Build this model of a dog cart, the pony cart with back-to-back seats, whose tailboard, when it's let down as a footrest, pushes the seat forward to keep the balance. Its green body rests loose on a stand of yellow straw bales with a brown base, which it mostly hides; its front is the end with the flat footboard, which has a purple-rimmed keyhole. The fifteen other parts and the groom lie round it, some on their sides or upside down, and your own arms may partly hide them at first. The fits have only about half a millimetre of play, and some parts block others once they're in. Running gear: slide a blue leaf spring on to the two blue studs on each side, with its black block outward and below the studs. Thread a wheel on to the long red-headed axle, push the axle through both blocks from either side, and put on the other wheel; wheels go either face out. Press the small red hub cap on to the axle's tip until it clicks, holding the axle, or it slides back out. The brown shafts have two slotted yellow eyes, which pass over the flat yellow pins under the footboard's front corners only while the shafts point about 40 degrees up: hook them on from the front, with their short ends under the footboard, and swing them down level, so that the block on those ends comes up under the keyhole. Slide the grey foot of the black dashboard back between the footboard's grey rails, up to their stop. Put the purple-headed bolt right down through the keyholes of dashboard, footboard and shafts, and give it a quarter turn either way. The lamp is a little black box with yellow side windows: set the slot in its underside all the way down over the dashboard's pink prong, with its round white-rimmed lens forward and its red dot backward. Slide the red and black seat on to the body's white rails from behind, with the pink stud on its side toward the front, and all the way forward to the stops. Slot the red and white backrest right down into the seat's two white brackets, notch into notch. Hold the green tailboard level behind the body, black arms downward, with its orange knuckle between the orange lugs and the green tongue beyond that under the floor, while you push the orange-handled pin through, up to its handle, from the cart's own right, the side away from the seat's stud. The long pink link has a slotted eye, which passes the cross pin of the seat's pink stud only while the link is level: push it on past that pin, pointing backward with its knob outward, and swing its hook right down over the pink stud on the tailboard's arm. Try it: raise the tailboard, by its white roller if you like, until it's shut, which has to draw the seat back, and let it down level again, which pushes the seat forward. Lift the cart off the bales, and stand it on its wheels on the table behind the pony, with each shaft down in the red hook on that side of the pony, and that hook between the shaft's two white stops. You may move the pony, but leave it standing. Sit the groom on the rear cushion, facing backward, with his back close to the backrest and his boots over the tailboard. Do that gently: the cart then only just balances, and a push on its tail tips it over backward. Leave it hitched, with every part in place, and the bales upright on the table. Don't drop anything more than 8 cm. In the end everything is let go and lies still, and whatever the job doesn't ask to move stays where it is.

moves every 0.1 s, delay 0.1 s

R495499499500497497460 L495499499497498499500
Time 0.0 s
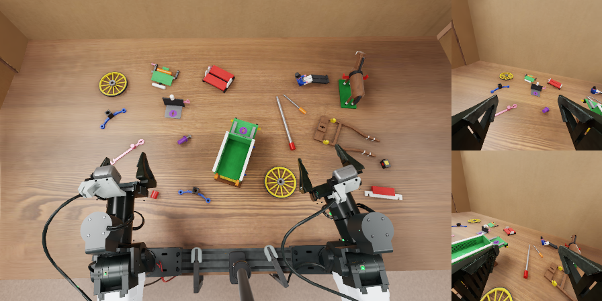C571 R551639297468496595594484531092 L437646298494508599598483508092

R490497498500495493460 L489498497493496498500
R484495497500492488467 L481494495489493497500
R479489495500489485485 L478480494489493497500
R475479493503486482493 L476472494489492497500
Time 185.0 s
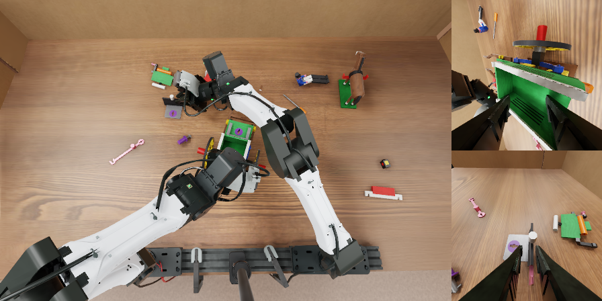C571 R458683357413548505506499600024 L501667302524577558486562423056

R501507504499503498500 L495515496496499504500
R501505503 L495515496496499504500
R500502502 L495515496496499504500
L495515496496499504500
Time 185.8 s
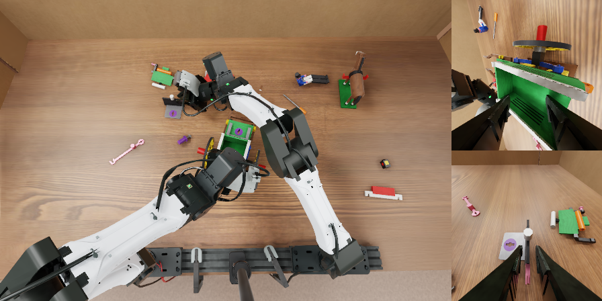C571 R458685358414550508509500600024 L501667302524577558486562423056

R500500499500499500476 L495515496496499504500
R500500499500499500476 L495515496496499504500
R500500499501499501494 L495515496496499504500
L495515496496499504500
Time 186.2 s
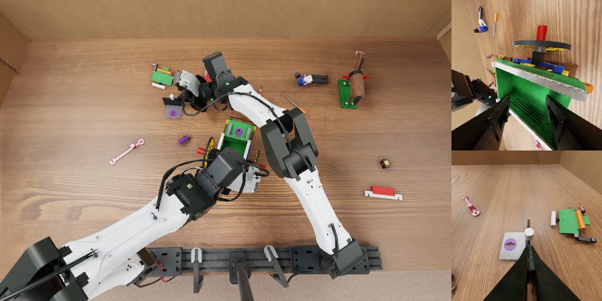C571 R458685358414550507509500600004 L501667302524577558486562423056

L495515496496499504500
R500502498 L495515496496499503500
R500502498 L495515496496499503500
R500502498 L495515496496499504500
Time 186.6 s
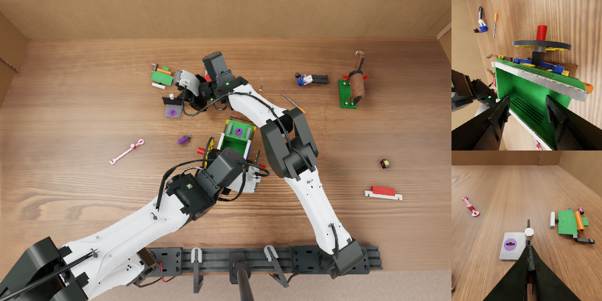C571 R458684358414550508509500600004 L501667302524577558486562423056

R501502498 L495515496496499504500
R501502497 L495515496496499504500
R501503497 L495515496496499504500
R501503497 L495515496496499504500
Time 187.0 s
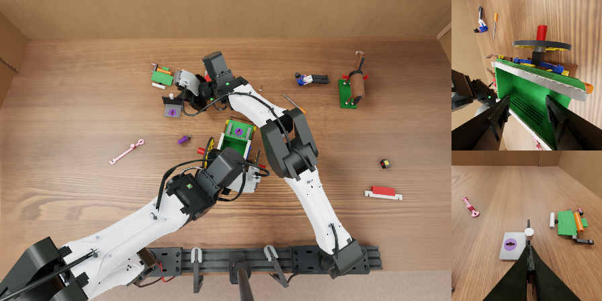C571 R458684358414550508509499600004 L501667302524577558486562423056

L495515496496499504500
L495515496496499504500
L495515496496499504500
R501489500 L495515496496499504500
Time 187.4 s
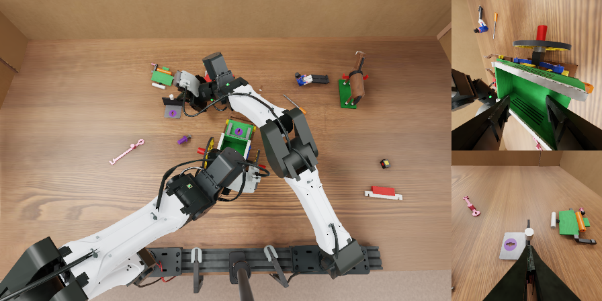C571 R458685358413549507508499600004 L501667302524577558486562423056

R501478500 L495515496496499504500
R509463499 L495515496496499504500
R517446501502502500496 L495515496496499504500
R527443500504503501496 L495515496496499504500
R535440501507503503496 L495515496496499504500
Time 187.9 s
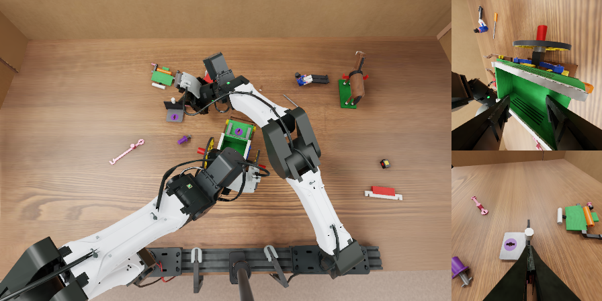C571 R460683354415553503507506600004 L501667302524577558486562423056

R540443504508504503496 L495515496496499504500
R543450504508504503496 L495515496496499504500
R543456500507503503496 L495515496496499504500
R540459497507503503496 L495515496496499504500
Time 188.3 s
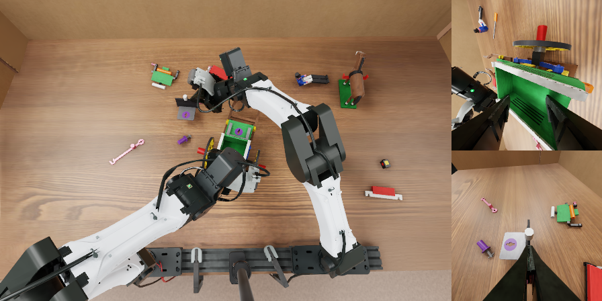C571 R472675351416553507511505599004 L501667302524577558486562423056

R540458497507503503496 L495515496496499504500
R541456497507503503496 L495515496496499504500
R540455498508503503496 L495515496496499504500
R541456497507504503496 L495515496496499504500
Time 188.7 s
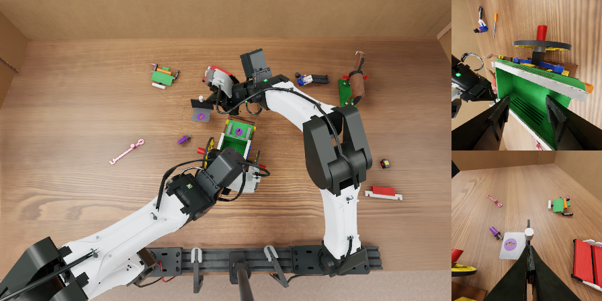C571 R485670348416553509514504599004 L501667302524577558486562423056

R541458495506504502496 L496515496496499503500
R540460494506504502496 L496514496496499503500
R540460494506505502496 L495515496496499504500
R541460494506505502496 L495515496496499504500
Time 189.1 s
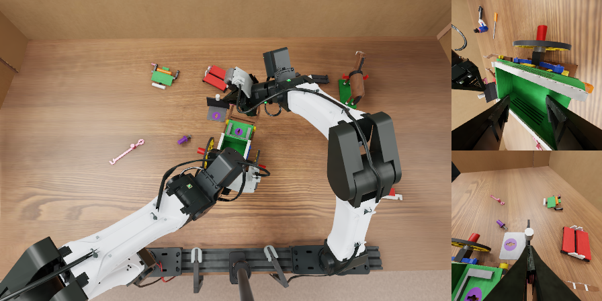C571 R498664345416553514518503598004 L501667302524577558486562423056

R540461494506505502496 L495515496496499504500
R537471494506505502496 L495515496496499504500
R532481495506504502496 L495515496496499504500
R527488495505503502496 L495515496496499504500
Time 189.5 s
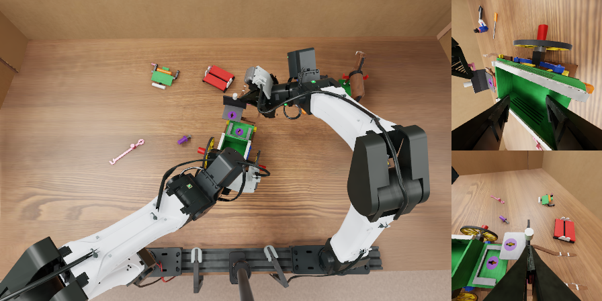C571 R510659342417553519524503597004 L501667302524577558486562423056

R523489498506503501496 L495515496496499504500
R516488500506502501496 L495515496496500504500
R510487503507501501496 L495515496496499504500
R507490504506501501496 L495515496496499504500
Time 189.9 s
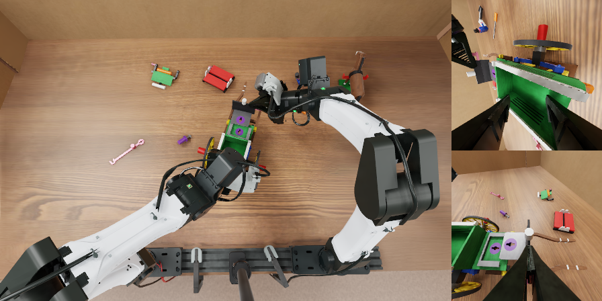C571 R515662340417552521526503597004 L501667302524577558486562423056

R506492504505502501496 L495515496496499504500
R507495504504502500496 L495515496496499504500
R507498504503503499496 L495515496496499504500
R508501504502503499496 L495515496496499504500
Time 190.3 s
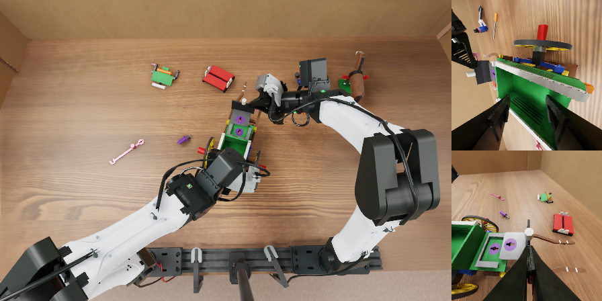C571 R515662340416549521525500597004 L501667302524577558486562423056

R508501504502503498496 L495515496496499504500
R508501504501503498496 L495515496496499504500
R508501504501504497496 L495515496496499504500
R508501504501504497496 L495515496496499504500
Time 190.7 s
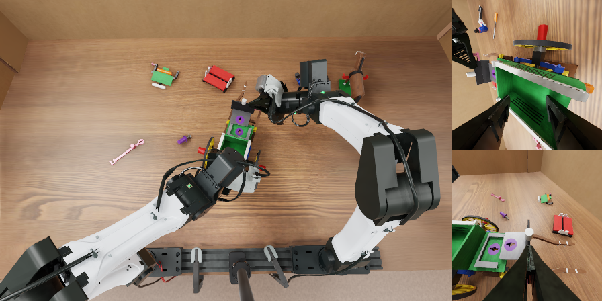C571 R515662340415548521524500597004 L501667302524577558486562423056

R508500504501504497496 L495515496496499504500
R508500504501504497496 L495515496496499504500
R508501504501503497496 L495515496496499504500
R507500503500503497496 L495515496496499504500
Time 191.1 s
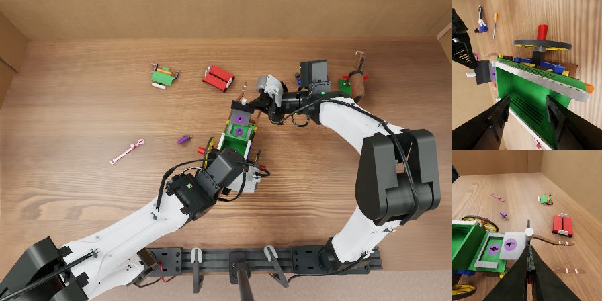C571 R515662340415548522524499597004 L501667302524577558486562423056

R506500503500503498496 L495515496496499504500
R506500504501503498496 L495515496496499504500
R504500503 L495515496496499504500
R503500503 L495515496496499504500
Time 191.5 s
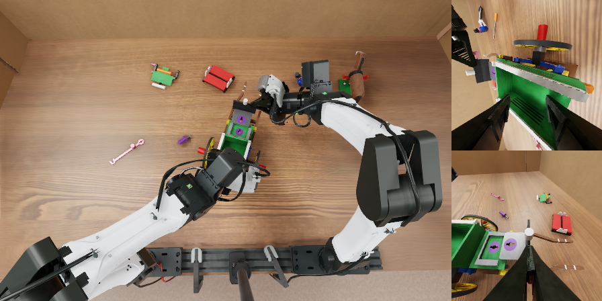C571 R516663341417550523527499596004 L501667302524577558486562423056

R498495501 L495515496496499504500
R498495500 L495515496496499503500
R498495500 L495515496496499504500
R498496501 L495515496496499504500
R498496501 L495515496496499504500
R498496501 L495515496496499504500
R498496500 L495515496496499504500
R498496500 L495515496496499504500
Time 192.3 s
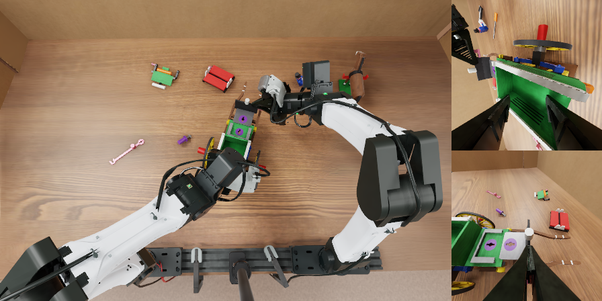C571 R517663341418551525528498596004 L501667302524577558486562423056

R498496500 L495515496496499504500
R498496500 L495515496496499504500
R498496500 L495515496496499504500
R498497500 L495515496496499504500
R499497500 L495515496496499504500
R499497500 L495515496496499504500
R499498500 L495515496496499504500
R497498498500498501496 L495515496496499504500
R496498496 L495515496496499504500
R495498496 L495515496496499504500
R495498495 L495515496496499504500
R496498495 L496515496496499503500
R497499496 L495515496496499504500
R497500496 L495515496496499504500
R497501496 L495515496496499504500
R497501496 L495515496496499504500
R498501496 L495515496496499504500
R498501496 L495515496496499504500
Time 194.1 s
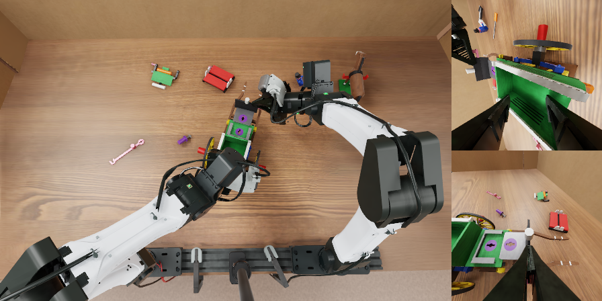C571 R517662341417550525528498596004 L501667302524577558486562423056

R498502497 L495515496496499504500
R498502497 L495515496496499504500
R499502497 L495515496496499504500
R499502498 L495515496496499504500
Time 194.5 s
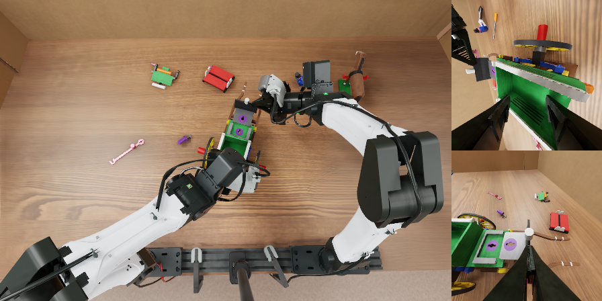C571 R517662341417550524527498596004 L501667302524577558486562423056

L495515496496499504500
L495515496496499504500
L495515496496499504500
R502500502 L495515496496499504500
R504500504 L495515496496499504500
R504500505 L495515496496499504500
R504501505500502500496 L495515496496499504500
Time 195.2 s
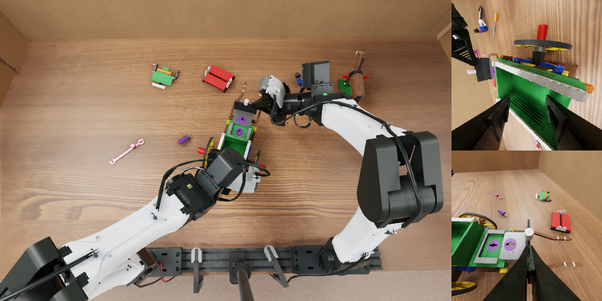C571 R516663340417550524527499596004 L501667302524577558486562423056

R504502506 L495515496496499504500
R503502504 L495515496496499504500
R501504500 L495515496496499504500
R501504499 L495515496496499503500
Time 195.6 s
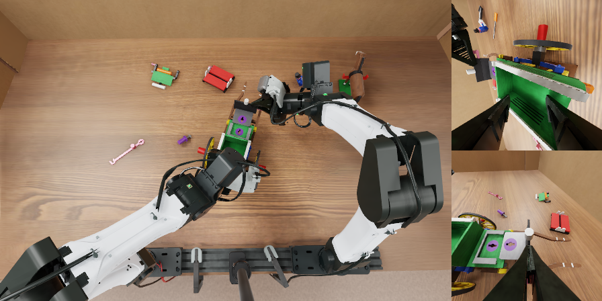C571 R516662340417550524526497596004 L501667302524577558486562423056

R502503499 L495515496496499503500
L495515496496499504500
L495515496496499504500
R501501502 L495515496496499504500
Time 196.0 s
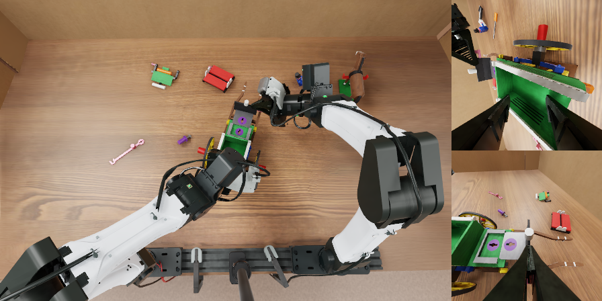C571 R516663340417550524527498596004 L501667302524577558486562423056

R501501502 L495515496496499504500
R501501501 L495515496496499504500
L495515496496499504500
L495515496496499504500
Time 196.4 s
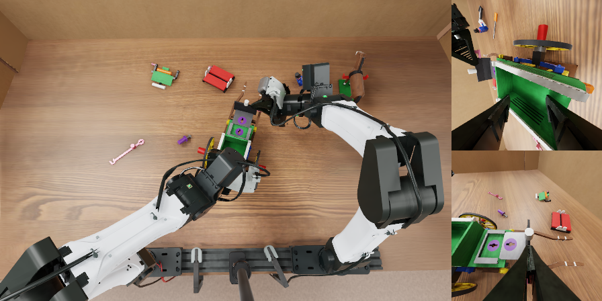C571 R516663340417549524527499596004 L501667302524577558486562423056

R501501502 L495515496496499504500
L495515496496499504500
L495515496496499504500
L495515496496499504500
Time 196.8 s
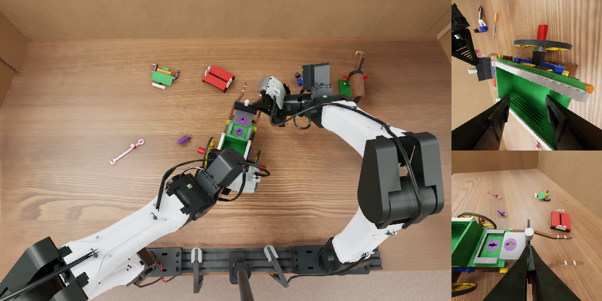C571 R517663340417550525528499596004 L501667302524577558486562423056

L495515496496499504500
R500500499 L495515496496499504500
R500501497 L495515496496499504500
R500501496 L495515496496499504500
R499501495 L495515496496499504500
R499501495 L495515496496499504500
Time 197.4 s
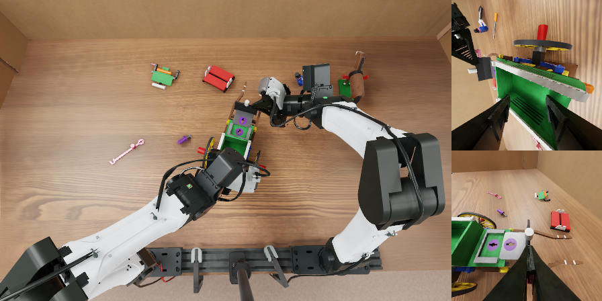C571 R517663340417550525528498596004 L501667302524577558486562423056

R498501495 L495515496496499504500
R498501493 L495515496496499504500
R498501492 L495515496496499503500
R498501492 L495515496496499503500
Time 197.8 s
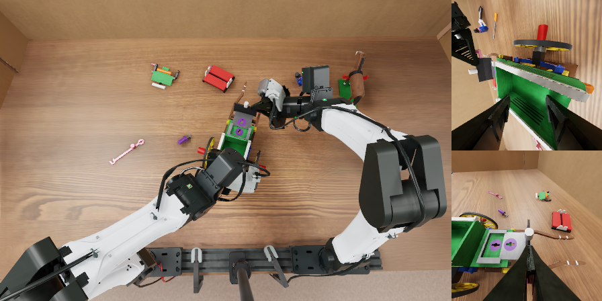C571 R516663338417550525528498596004 L501667302524577558486562423056

R498501492 L495515496496499504500
R497501491 L495515496496499504500
R497501491 L495515496496499504500
R497501491 L495515496496499504500
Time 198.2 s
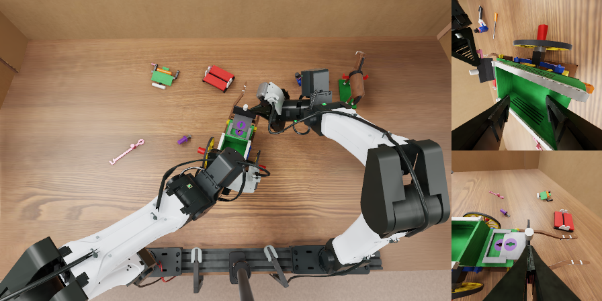C571 R516663336417550526529498596004 L501667302524577558486562423056

R497501491 L495515496496499504500
R498500491 L495515496496499504500
R498500491 L495515496496499504500
R498500491 L495515496496499504500
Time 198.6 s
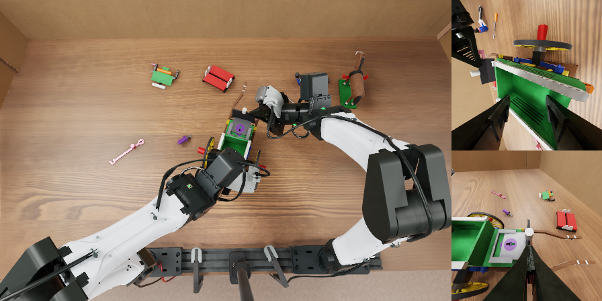C571 R515663334417550525528498596004 L501667302524577558486562423056

R497500492 L495515496496499504500
R497500493498499501496 L495515496496499504500
R497501494 L495515496496499504500
R497501494497498501496 L495515496496499504500
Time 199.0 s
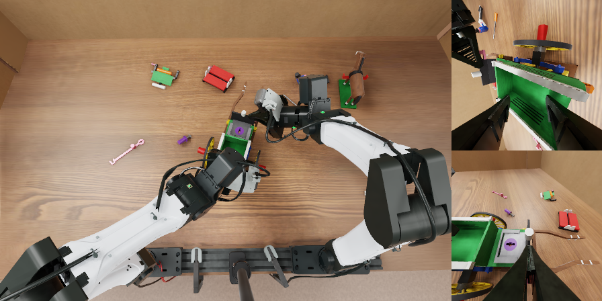C571 R514663331418551526528498596004 L501667302524577558486562423056

R497501493497498502496 L495515496496499504500
R497500494498498502496 L495515496496499504500
R497500495498498502496 L495515496496499504500
R497500495498498502496 L495515496496499504500
R497500494498498502496 L495515496496499504500
R497500494498498502496 L495515496496499504500
R497501495498498501496 L495515496496499504500
R497500495498498501496 L495515496496499504500
R498500495498498501496 L496515496496499503500
R498500495498498501496 L495515496496499504500
R497499496 L495515496496499504500
R497499496 L495515496496499504500
R499500498499499501496 L495515496496499504500
R500500500500500500496 L495515496496499504500
R500500500500500500530 L495515496496499504500
R500500499500500500530 L495515496496499504500
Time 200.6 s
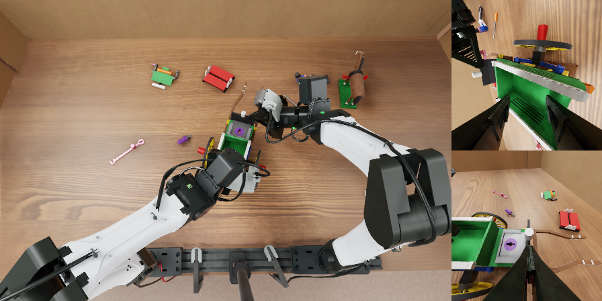C571 R514663331417551525528499596009 L501667302524577558486562423056

R500500501500501500519 L495515496496499504500
R504501506502503498500 L495515496496499504500
R506501507502503498500 L495515496496499504500
R505501507502503498500 L495515496496499504500
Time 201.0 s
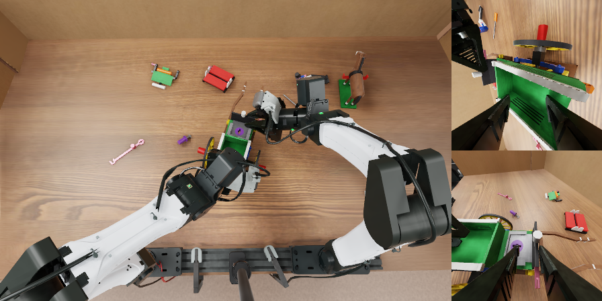C571 R513663329416550521526502597033 L501667302524577558486562423056

R505502507502503498500 L495515496496499504500
R504502506502502498500 L495515496496499504500
R506501504501502498500 L495515496496499504500
R508499503 L495515496496500504500
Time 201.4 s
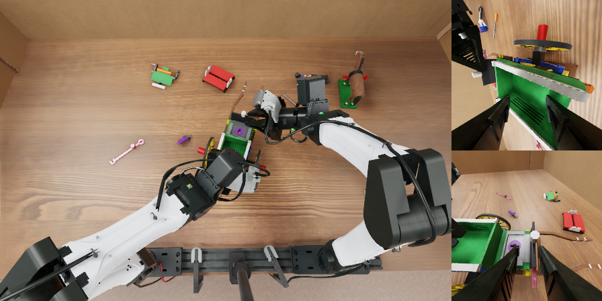C571 R513663330416550523527500596033 L501667302524577558486562423056

R510496501 L495515496496499504500
R512493501 L495515496496499504500
R514488500 L495515496496499503500
R515485499 L495515496496499504500
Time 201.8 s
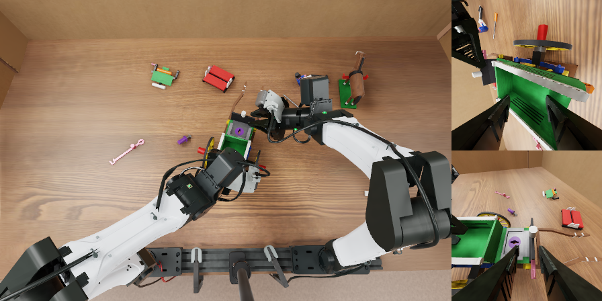C571 R515663329417551523528502596033 L501667302524577558486562423056

R510486501503499500500 L495515496496499504500
R504488503504499501500 L495515496496499504500
R500491504504498502500 L495515496496499504500
R500492504503498502500 L495515496496499504500
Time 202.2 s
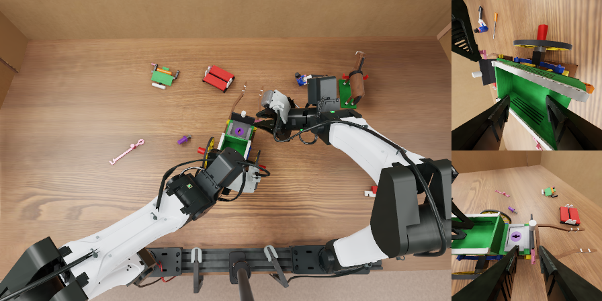C571 R519661328419553524530502595033 L501667302524577558486562423056

R500492504503498502500 L495515496496499504500
R500492504503498502500 L495515496496499504500
R500492504503499501500 L495515496496499504500
R500493504 L495515496496499504500
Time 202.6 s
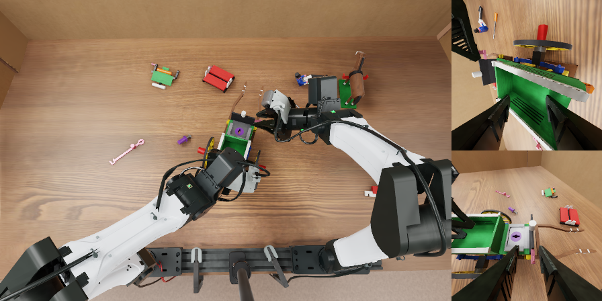C571 R519661328418552524529502596033 L501667302524577558486562423056

R499494504 L495515496496499504500
R500496503 L495515496496499504500
R500498501 L495515496496499504500
L495515496496499504500
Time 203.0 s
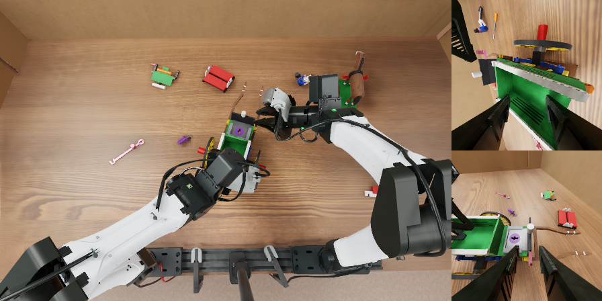C571 R519659329418551524528500596033 L501667302524577558486562423056

L495515496496499504500
L495515496496499504500
L498506498498500502500
L500498500500500500500
L499488496
L498480492
R506494497 L499465491
R513488495 L503451494503499495500
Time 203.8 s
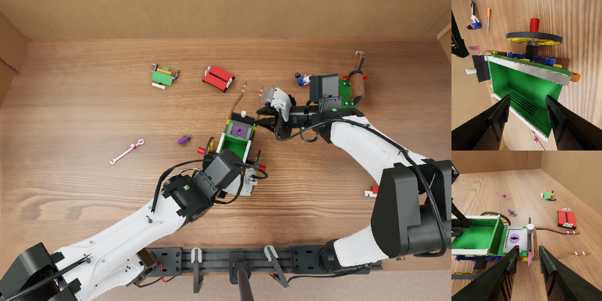C571 R519659329418551524528500596033 L498668299520581555483558420056

R515485497 L509445499505499492500
R511481491504505500500 L502444505505496485500
R506481481505509500500 L492448506503494481500
R504491479501509500500 L493459506502495484500
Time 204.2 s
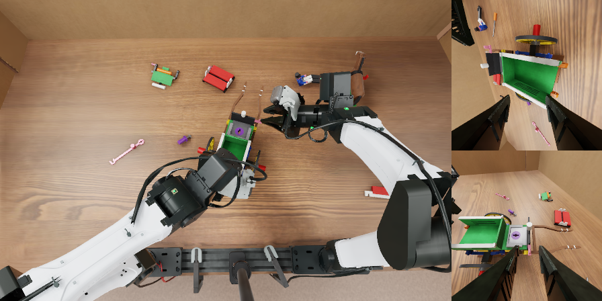C571 R523654328418551526530499595033 L496658296522581555484558420056

R497508475495515499467 L492469509501495481477
R489523473493521499467 L489481511498495478477
R482528466491526499489 L482490513497493475489
R482526468490530499500 L481501508495495475500
